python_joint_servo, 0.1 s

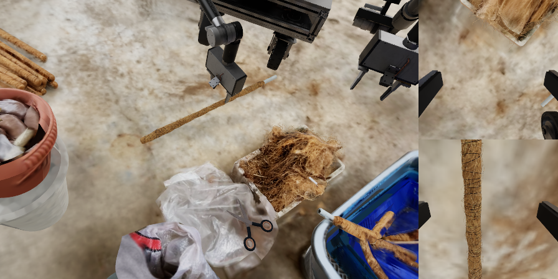R joints 147 -103 -158 -36 51 85 80, 430 -6 75, -11 -1 -99, -55 -83 7, 82. L joints -112 -88 104 -111 -9 132 -17, 470 410 330, 0 0 -100, -2 -100 0, 82. Camera 1187 74 878, -56 -5 -83, -31 94 16
right.servo_j([2.560, -1.806, -2.755, -0.635, 0.898, 1.477, 1.397])
right.gripper.move(0.082)
left.servo_j([-1.958, -1.532, 1.807, -1.941, -0.164, 2.305, -0.299])
left.gripper.move(0.082)

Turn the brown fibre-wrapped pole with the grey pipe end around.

right.servo_j([2.555, -1.808, -2.760, -0.632, 0.884, 1.456, 1.410])
right.gripper.move(0.077)
